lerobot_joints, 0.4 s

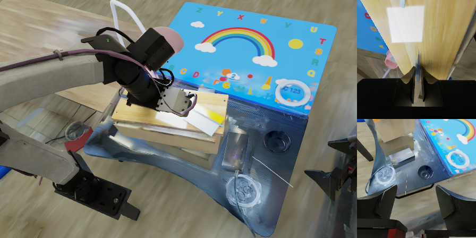R joints -31 101 43 -56 -71 -115, 249 -251 155, 38 88 -30, 92 -40 0, 86. L joints -28 83 58 -53 -7 63, 263 194 198, 24 1 -97, -97 1 -24, 12. Camera -34 -135 761, 40 34 -85, 37 -91 -19
{"right_j1.pos": -31.4, "right_j2.pos": 101.0, "right_j3.pos": 43.1, "right_j4.pos": -56.4, "right_j5.pos": -71.1, "right_j6.pos": -115.5, "right_grip.pos": 99, "left_j1.pos": -28.0, "left_j2.pos": 83.0, "left_j3.pos": 58.0, "left_j4.pos": -52.8, "left_j5.pos": -6.9, "left_j6.pos": 63.4, "left_grip.pos": 14}

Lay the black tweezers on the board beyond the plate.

{"right_j1.pos": -31.4, "right_j2.pos": 101.0, "right_j3.pos": 43.2, "right_j4.pos": -56.4, "right_j5.pos": -71.1, "right_j6.pos": -115.5, "right_grip.pos": 100, "left_j1.pos": -28.0, "left_j2.pos": 82.2, "left_j3.pos": 61.0, "left_j4.pos": -56.6, "left_j5.pos": -6.9, "left_j6.pos": 63.2, "left_grip.pos": 0}
